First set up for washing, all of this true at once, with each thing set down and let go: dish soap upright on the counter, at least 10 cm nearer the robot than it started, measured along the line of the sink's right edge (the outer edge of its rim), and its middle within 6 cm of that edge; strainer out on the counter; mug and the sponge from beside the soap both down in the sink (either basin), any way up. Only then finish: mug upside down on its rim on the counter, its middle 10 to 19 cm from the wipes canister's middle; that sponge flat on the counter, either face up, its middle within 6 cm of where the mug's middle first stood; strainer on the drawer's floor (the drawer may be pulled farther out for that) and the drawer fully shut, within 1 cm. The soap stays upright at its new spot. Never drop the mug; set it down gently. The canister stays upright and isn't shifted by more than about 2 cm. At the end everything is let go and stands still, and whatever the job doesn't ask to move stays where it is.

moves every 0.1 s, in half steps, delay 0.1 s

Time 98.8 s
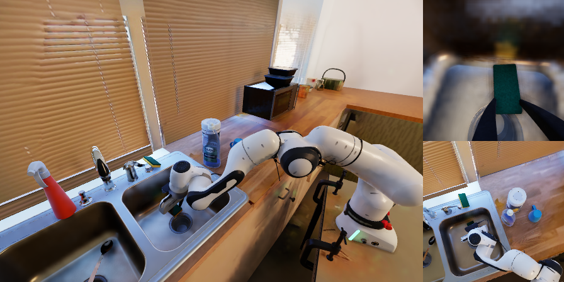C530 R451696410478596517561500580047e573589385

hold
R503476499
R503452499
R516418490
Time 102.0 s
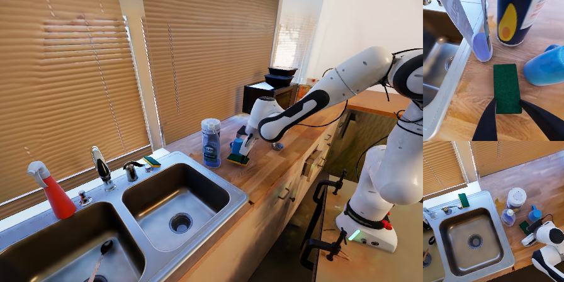C530 R541642442481598508547502588047e637521378

R518526491
R516526490
R516528490
R516524490
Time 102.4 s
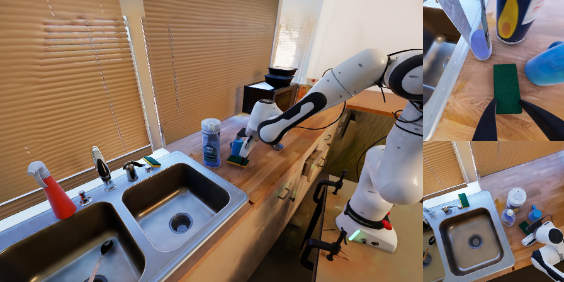C530 R541644442480598508547502588047e635521379

R516520490
R514514489
R514510489
R514508489
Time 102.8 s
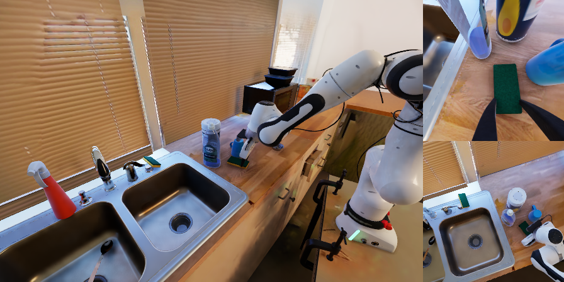C530 R541646442480598508547502588047e634521379

R512504490
R510498494
R507494495
R506492496
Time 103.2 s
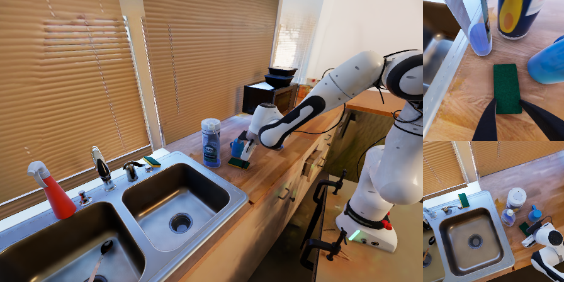C530 R542647442480598509546502589047e634521379

R506492496
R504494497
R503496499
hold
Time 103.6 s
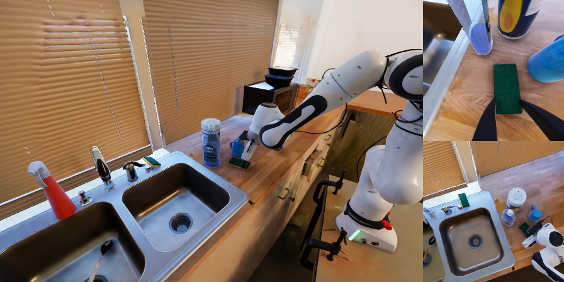C530 R543647441480598509546502589047e635521378

hold
hold
hold
R499500502498500499536
R499500502498500499535
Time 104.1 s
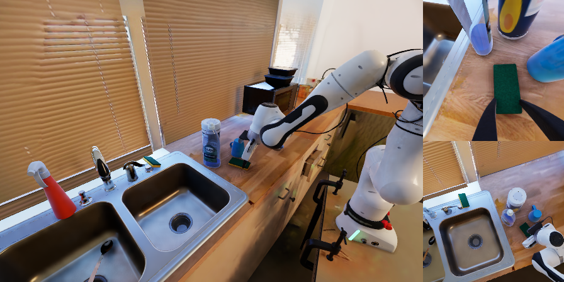C530 R543647441479597509546502589053e636521378

R499500502501500498523
R499500502501500498505
hold
hold
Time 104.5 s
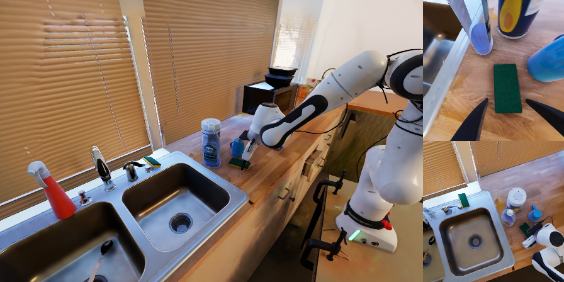C530 R543647441480598508546502589081e636521378

hold
R498476504
R498454504
R506428512
R513410520
R546410547
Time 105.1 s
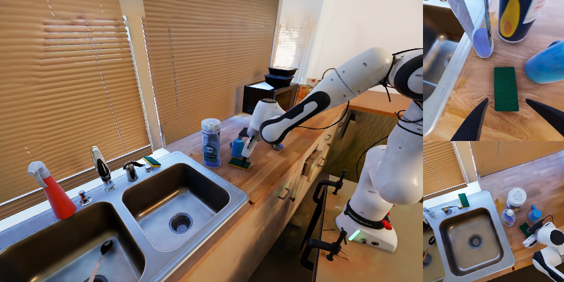C530 R542641442480598508545502589081e639520377

R574418572
R610444593501506498500
R635466606499508497500
R649490606500512496491
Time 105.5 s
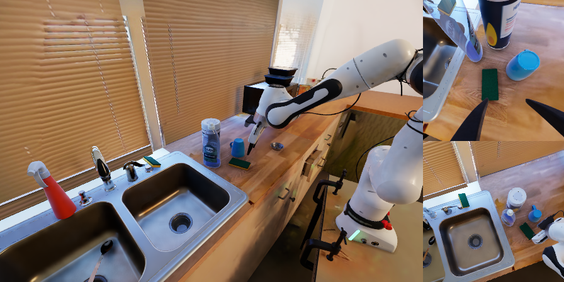C530 R555628454481598508548502588081e648519374

R654506599498514495491
R656520591499516493485
R657524585499518493489
R658528581499518493485
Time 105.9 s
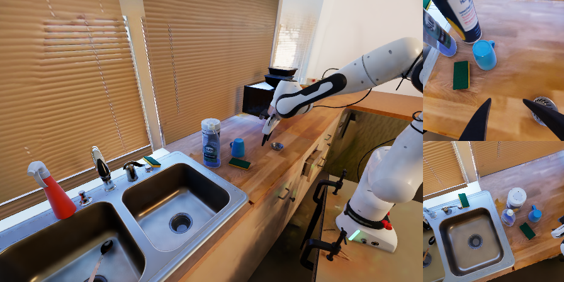C530 R576628469484598508555502583066e652519375

R657528580498518495490
R658530581496518494485
R658532583497518492489
R659536584498516490484
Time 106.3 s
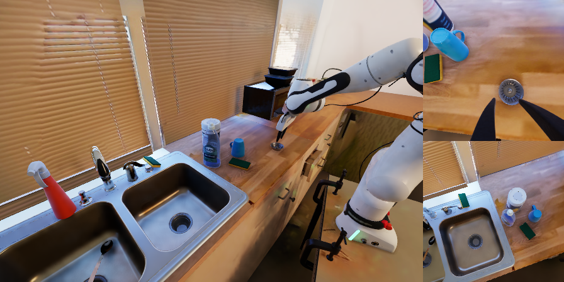C530 R604631482486599508565502576045e654519376

R658538588498516490489
R661536589498510490483
R664534588499506493488
R667532581499502493483
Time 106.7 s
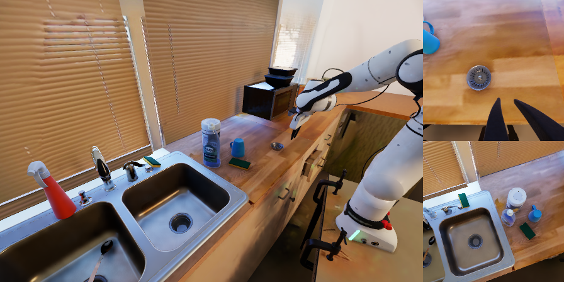C530 R629634493490599509570501571023e655520380

R667530572500500496488
R670526558499500497482
R672524548499500497488
R676522536
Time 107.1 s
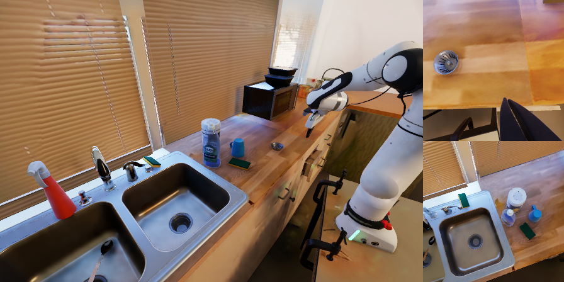C530 R655636500490599509570501571000e654521386

R679522529
R668528519
R657532516
R617542515
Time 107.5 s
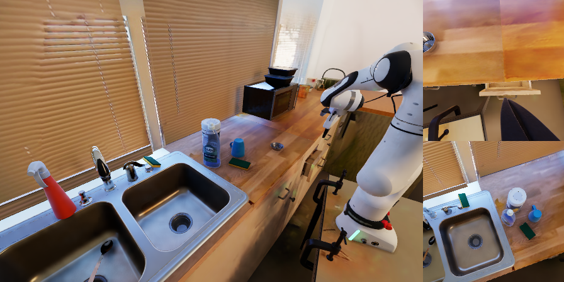C530 R679638501490599509570501571000e654522391

R584548514
R548558516
R524566518
R514552522
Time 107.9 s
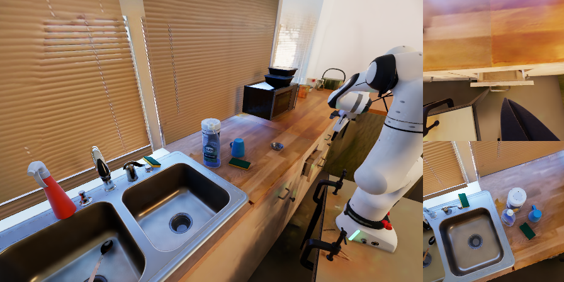C530 R691643500489599508570502571000e654523398

R513538524501500494500
R514522522503500495500
R514512522504500495500
R515508520504500495500
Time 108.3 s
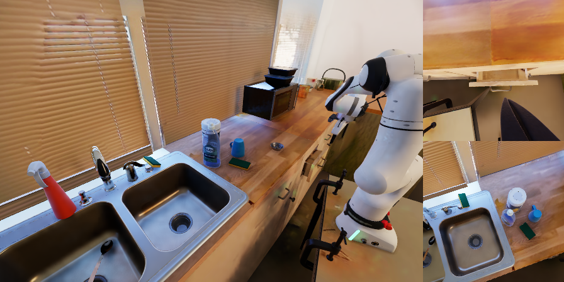C530 R690648500489599506570503571000e652525402

R515510519504500495500
R513510515
R510510512
R505508507
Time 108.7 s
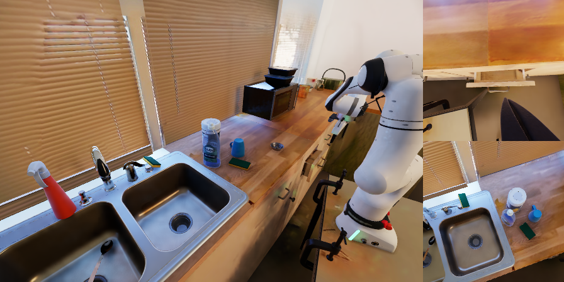C530 R692648502490599508570501571000e652525403

R503504504
hold
R498496499
R496496498
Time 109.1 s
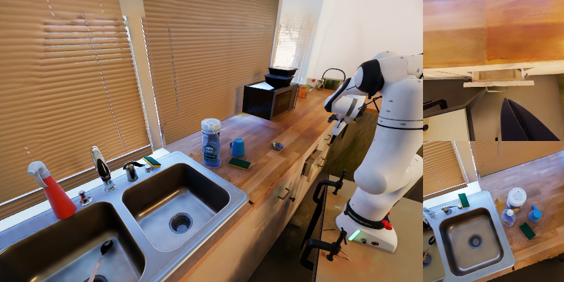C530 R693649503492599508570500571000e651526405

R496496498
R495496497
R495496497
R495496497
R495496497
R496496498
R496496498
R496496498
R496496498
R496498498
R497498496
R497500496
R497500496
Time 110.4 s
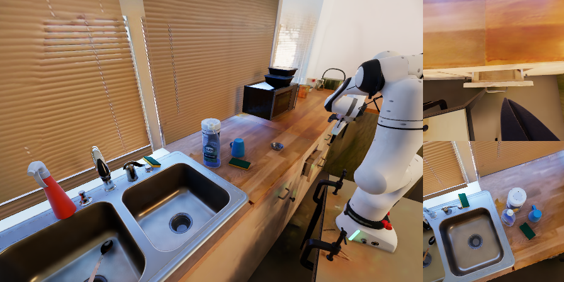C530 R693649503492599508570500572000e651526404

R498502495
R498502495
R496520489
R494538486501500503500
R491568478505500504500
R494594475507500503500
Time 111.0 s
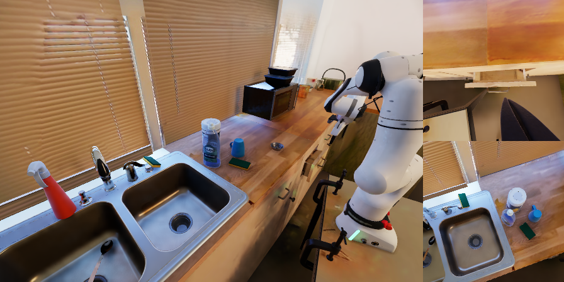C530 R691651502490599508570501571000e651526405

R503608479506500501500
R511614487503500499500
R515610501
R517606511
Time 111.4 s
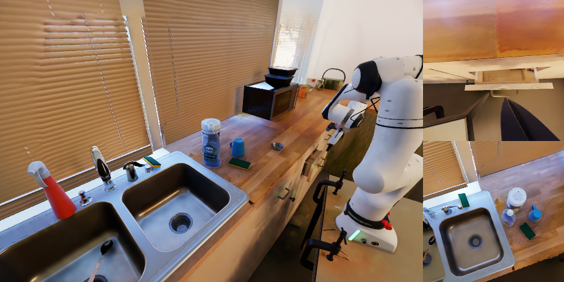C530 R687665498485598513570501572000e650529409

R518596513498502495500
R518584518498502495500
R517564524
R513550528
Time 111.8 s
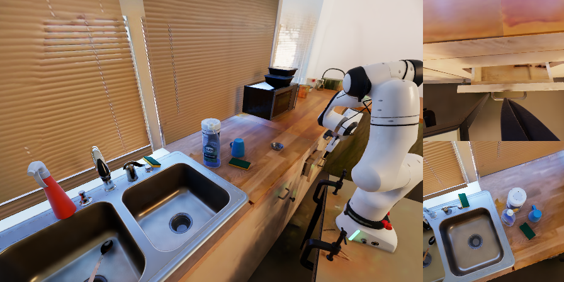C530 R686675497486598512570502571000e649533416

R512538530
R511532528
R514532522
R517534519
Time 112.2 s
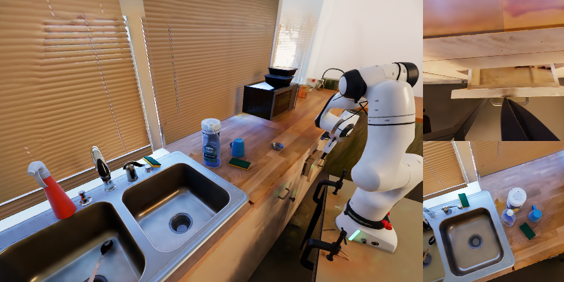C530 R685678500486598512570501571000e648535419

R519542516
R519548516
R519556516
R517560515
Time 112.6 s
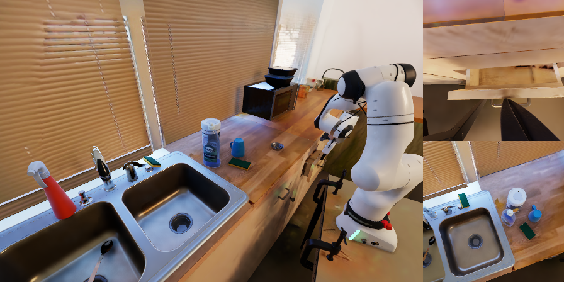C530 R685680500486598512570501571000e648536421

R519562516
R520562514
R520554514
R520546514
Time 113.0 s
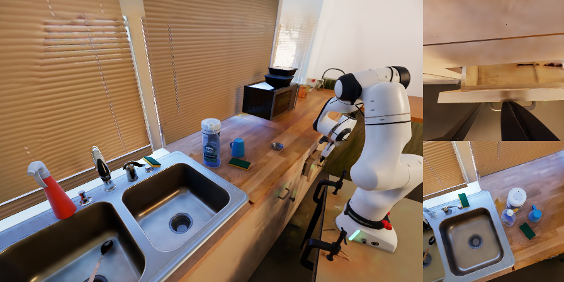C530 R685686500486598512570501571000e649539425

R525536508
R530530503
R533524496
R537522491
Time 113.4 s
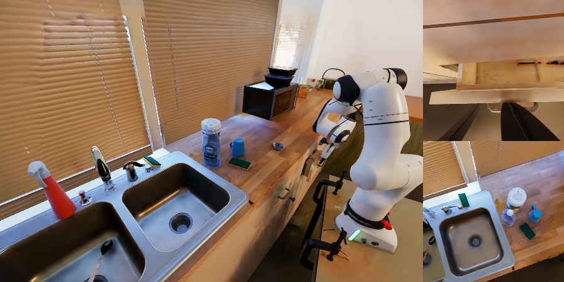C530 R686688500486598512570501571000e649540426

R542522483
R544522474
R557522461
R567522448
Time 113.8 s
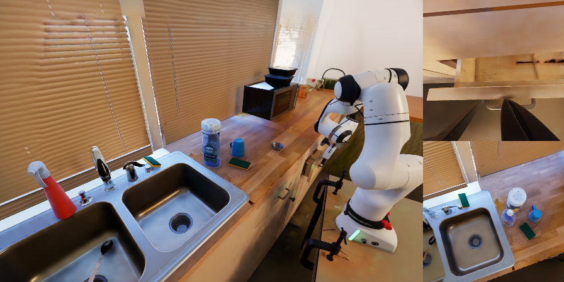C530 R688688499486598513570501572000e651540426

R575522436
R579520429
R575516428
R572512428
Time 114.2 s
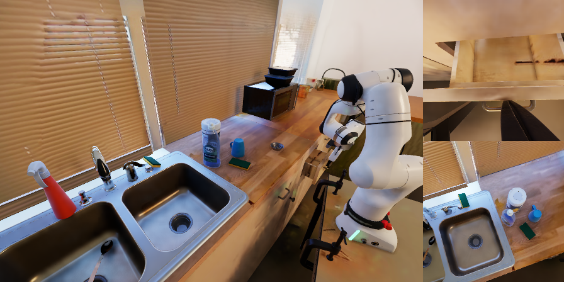C530 R695689494486598512570501572000e654540426

R562510437
R552508443
R539508457
R529508467
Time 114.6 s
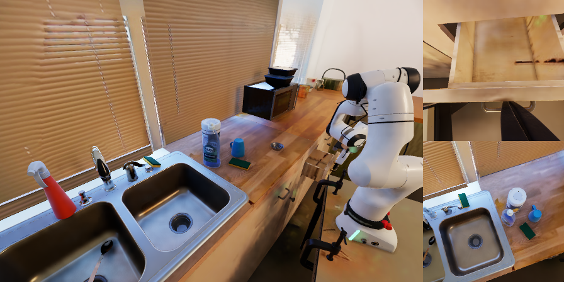C530 R702690487486598512570501571000e658539425

R521508475
R517508479
R516508481
R512508484
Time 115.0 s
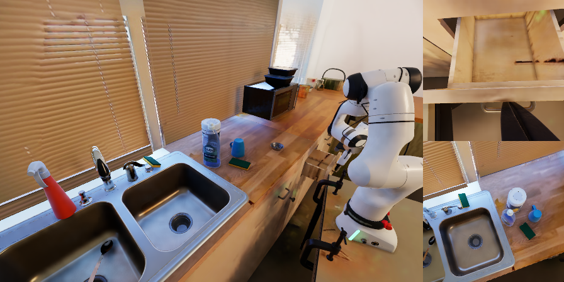C530 R704690486487598512570500571000e658539424

R508506488
R504504495
hold
R497500505
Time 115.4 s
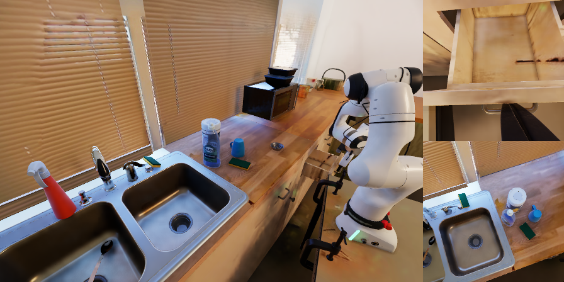C530 R705691483488599512570500571000e659539424

R497500505
R497500505
R497476505
R497454505
R497418505
R494386504
R477368498
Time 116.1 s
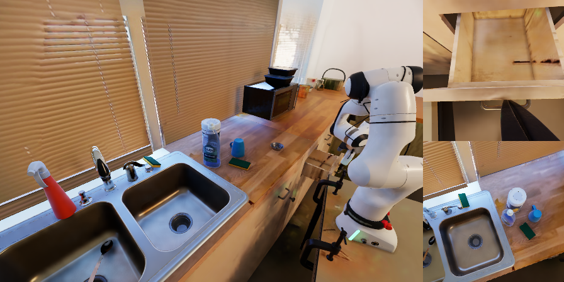C530 R707686484489599512570499572000e659537421

R461360494502502505500
R420358486504500506500
R388358479508500506500
R351366477511500510514
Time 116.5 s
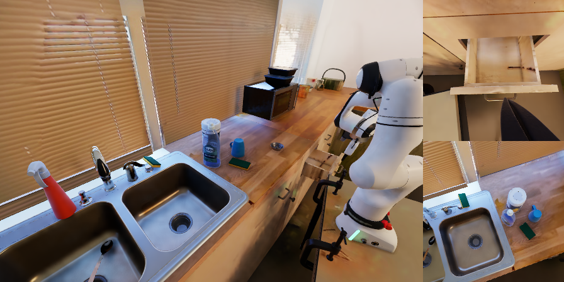C530 R704666484491599513570497572000e657527403

R327374476514502513506
R315384477515502514505
R316392482515502514500
R317400487514500513506
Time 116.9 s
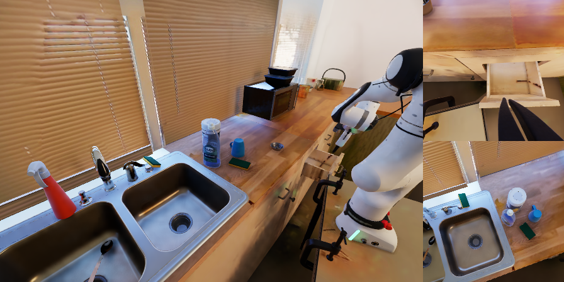C530 R683652482486597518570497572006e659520382

R321406493510500512505
R324410497506500510507
R325412499504502511505
R327416503499502506509
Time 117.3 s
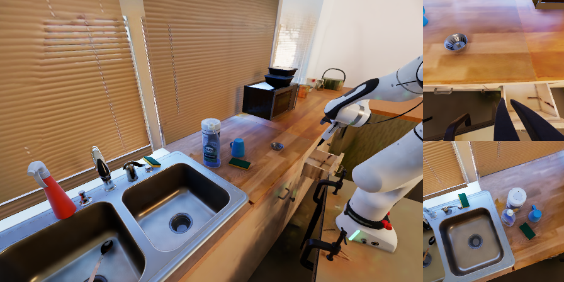C530 R653638482480595524569497572015e661520364

R327418505497502505507
R325426508495502502509
R324430515493502501506
R323452521491502500506
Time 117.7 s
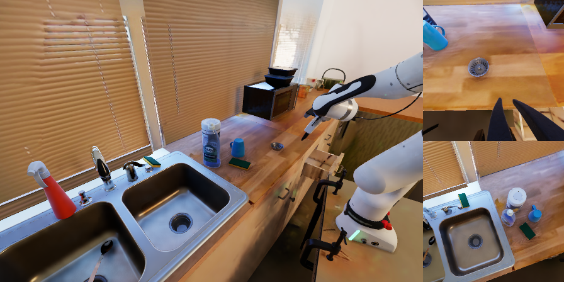C530 R627628482477594525569498572026e659520360

R323472525492504498500
R353508529492504498500
R378538532492504498500
R422568533494504499500
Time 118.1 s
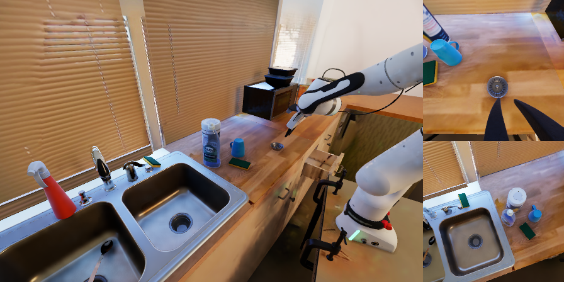C530 R607625482477594523569499573029e656520363

R453586533496504500500
R472584526496506500500
R479574521
R481548515
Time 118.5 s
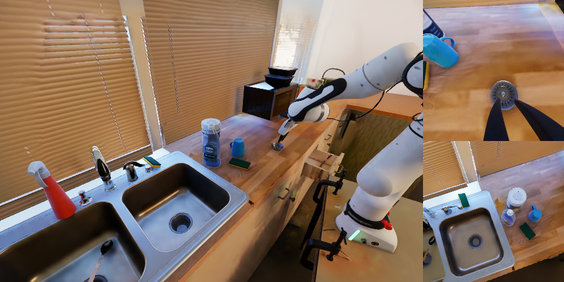C530 R601636484478595522570500572029e650519373

R483524512
R482506509
R482496509
R482494509
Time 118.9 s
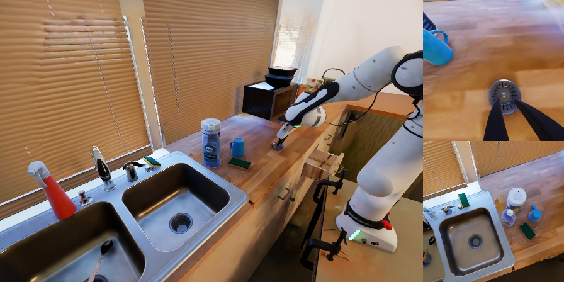C530 R601641485479595521570500571029e648519378

R482494509
R484496510
R488496510
R494500508
R497502505
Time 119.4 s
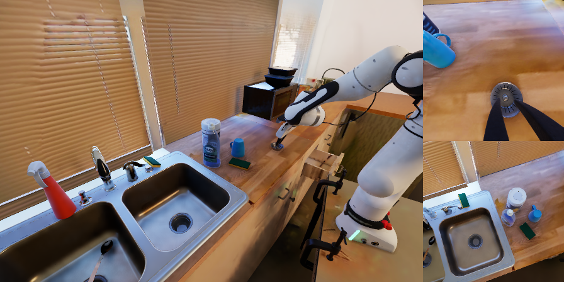C530 R599640486478595522570500571029e648519378

R500506504
R501506503
R500504500
hold
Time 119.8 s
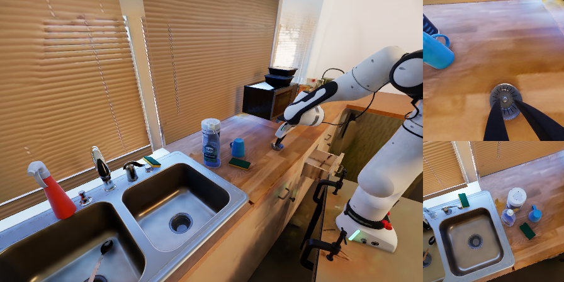C530 R599641486478595522570500571029e647520379

hold
R499496497
R499496497
R499498497
R500498496
R500498496
R500498496
R500498496
R500498496
R502498496
R502498496
R502508496
R501520498
R501528498
R501536498
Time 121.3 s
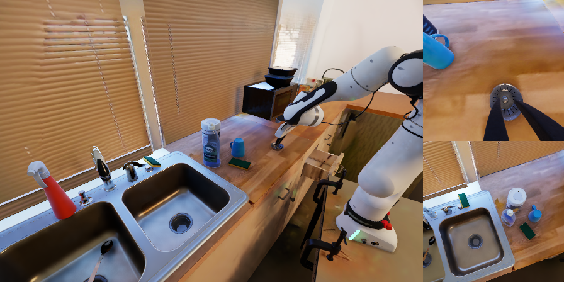C530 R599641486478595521571501571029e647520379

R502536501
R504534506
R505526509
R505520509
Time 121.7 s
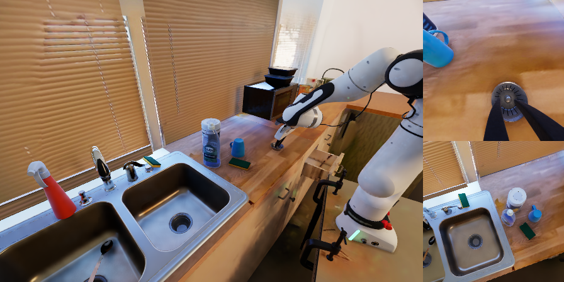C530 R598644485477595519571502571029e646520381

R505514509
R503512508
R504510506
R504510502
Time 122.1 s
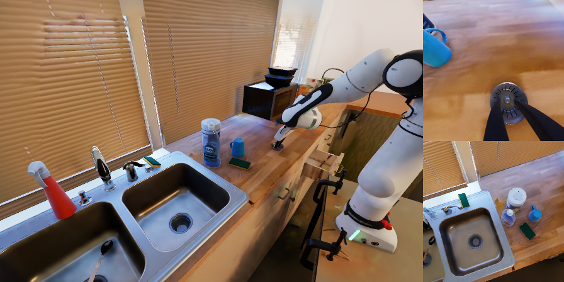C530 R598646486478595521570501571029e645520382

R502506501
hold
hold
hold
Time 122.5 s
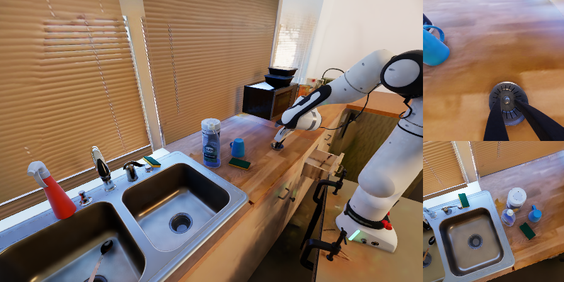C530 R599647486478595521570500571029e645520383

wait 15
R500496500500500500471
R500496500500500500471
R500498500500500500484
R500498500500500500489
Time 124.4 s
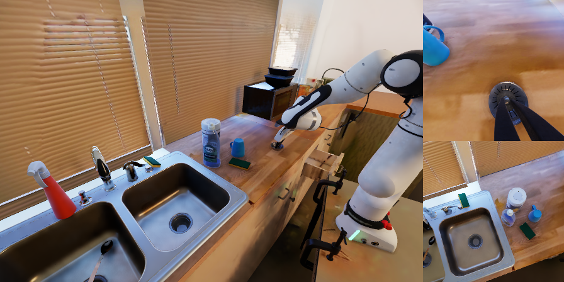C530 R599647486478595522570500571012e645520383

R500498500500500500489
R500498500500500500489
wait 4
R503482499
R503462499
R530442503
R556428505496500498490
R607428514
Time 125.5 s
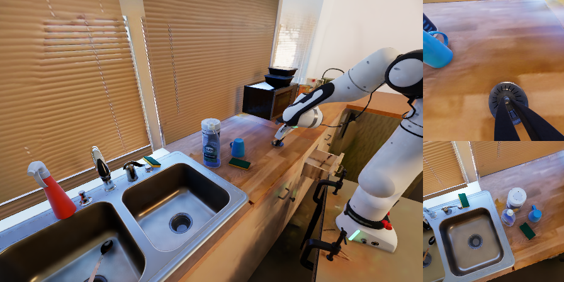C530 R599642487477595522570500572012e647520380

R648430521495502496490
R679450525495500496490
R692470526495500496490
R693494523495498496490
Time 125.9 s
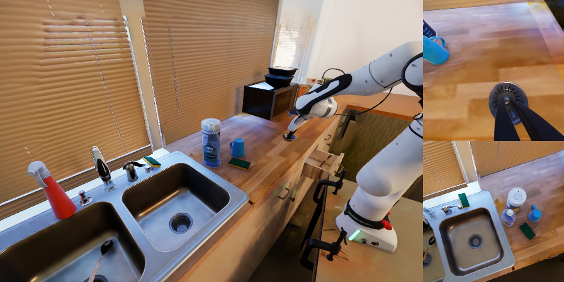C530 R623631491476595520571502571012e655519373

R692510517496498494490
R690520508498498495490
R689524500
R690528494
